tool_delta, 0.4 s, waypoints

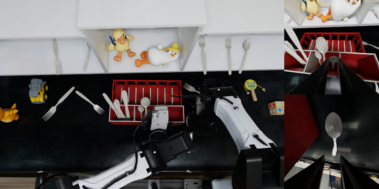R 190 791 68, -20 92 -33, 98 16 -13, 34. L 34 719 126, -6 58 81, 100 7 2, 23. Camera 848, -2 96 27, 100 2 0

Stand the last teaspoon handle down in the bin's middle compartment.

R507500499500504499499 L500500500500500501516
